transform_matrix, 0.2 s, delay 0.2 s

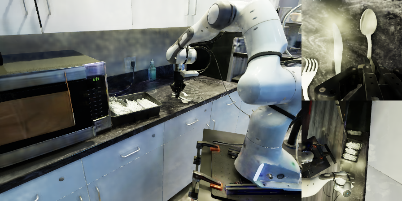R 377 -526 32, 1 16 -99, 60 79 13, 8. Camera 231 620 502, 26 -88 -40, -96 -28 -1
matrix: -0.803 0.596 0.006 0.377 0.589 0.791 0.163 -0.526 0.092 0.135 -0.987 0.032; gripper: 0.008

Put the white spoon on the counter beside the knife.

matrix: -0.819 0.573 0.023 0.379 0.569 0.807 0.158 -0.529 0.072 0.142 -0.987 0.030; gripper: 0.000
